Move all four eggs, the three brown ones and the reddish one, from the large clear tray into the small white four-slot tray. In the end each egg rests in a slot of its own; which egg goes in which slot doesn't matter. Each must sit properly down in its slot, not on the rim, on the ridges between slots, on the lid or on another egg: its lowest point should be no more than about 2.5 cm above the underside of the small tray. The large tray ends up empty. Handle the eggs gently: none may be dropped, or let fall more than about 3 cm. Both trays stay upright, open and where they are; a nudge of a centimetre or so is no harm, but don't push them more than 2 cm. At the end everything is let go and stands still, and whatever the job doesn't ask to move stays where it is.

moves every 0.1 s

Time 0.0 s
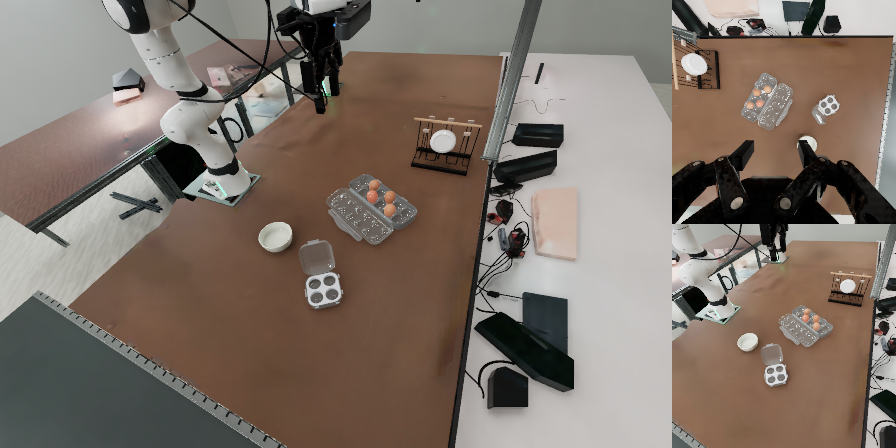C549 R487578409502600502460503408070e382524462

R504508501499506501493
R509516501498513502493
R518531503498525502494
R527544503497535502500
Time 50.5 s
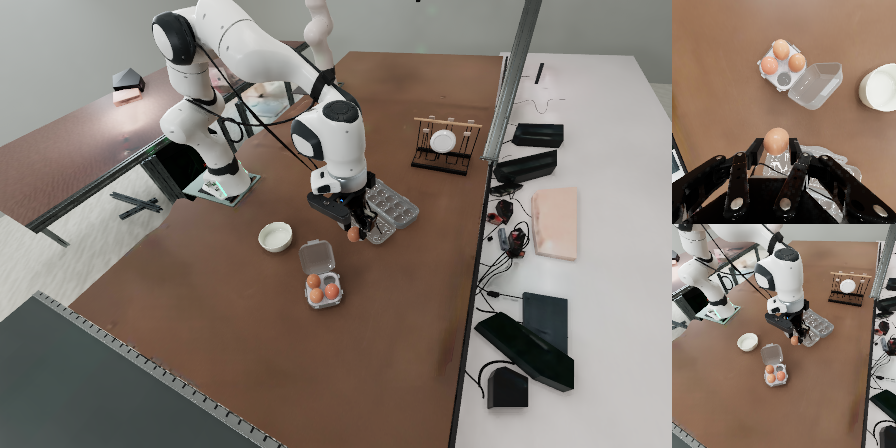C549 R495656370502600499421502561041e410542446

R442500434501491502490
R448508443501492503490
R456516451501493502490
R473520468500495502490
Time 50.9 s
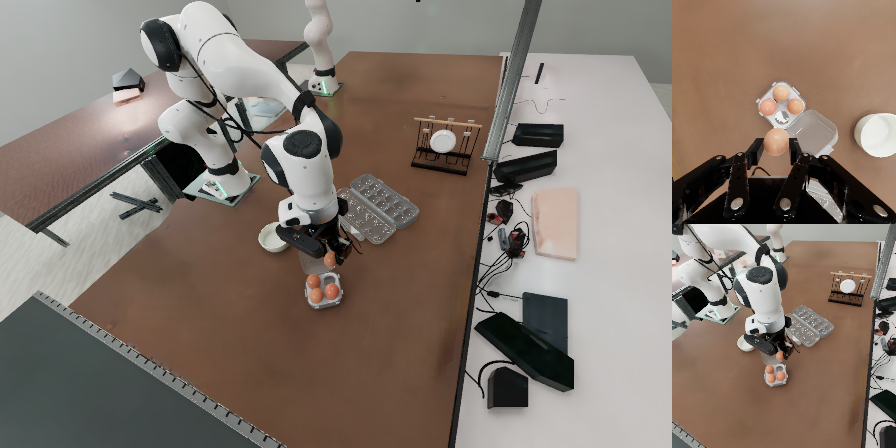C549 R479660352502600501417501555041e408544439

R487521481500497502490
R498513491
R504504495
R505497496
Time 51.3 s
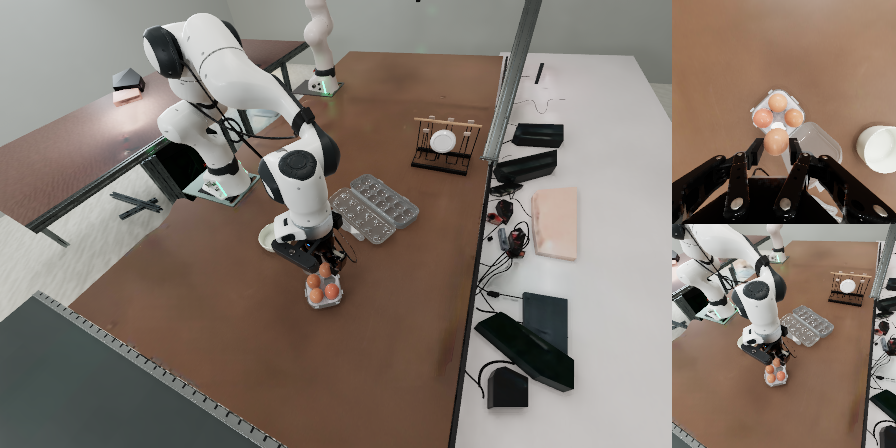C549 R476666349500600502416499554041e409547436

R505493497
R504492497
R503493498
R502494499
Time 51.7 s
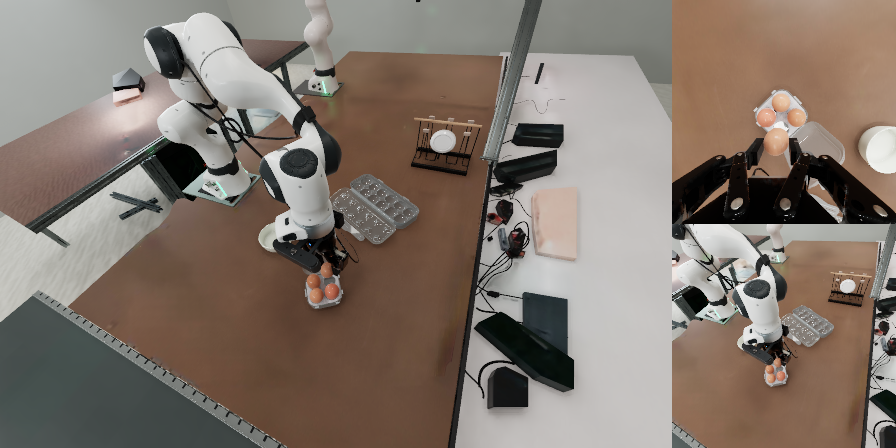C549 R477664349501600501416501554041e409547436

R499496500
R497498500
R496499500
R496500500
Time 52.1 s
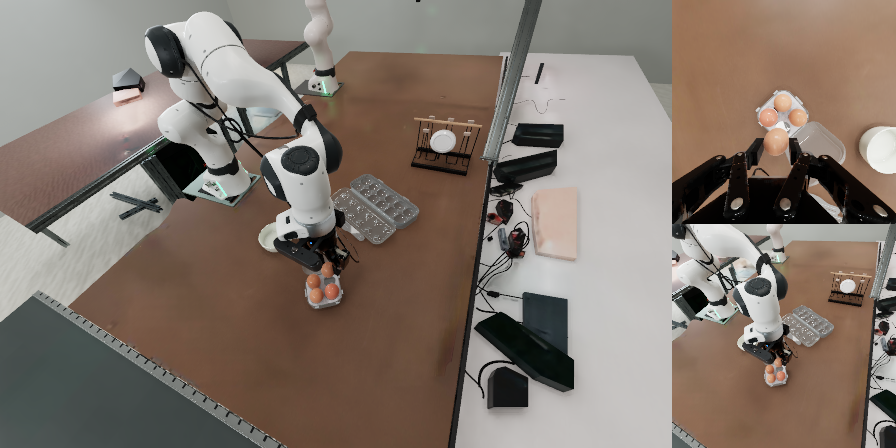C549 R478664348501600500415501553041e409547436

R497500501
R498500502
hold
hold
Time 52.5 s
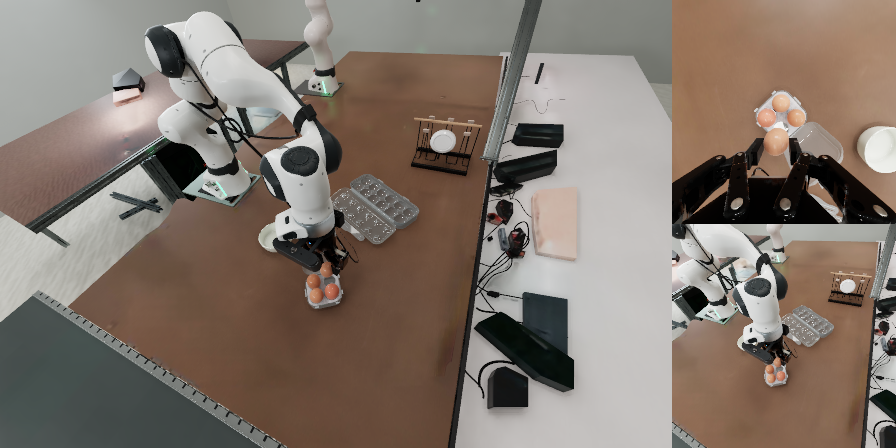C549 R477664349500600500416500553041e410547436

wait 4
R500509501
R501519502
R501526502
R502530502
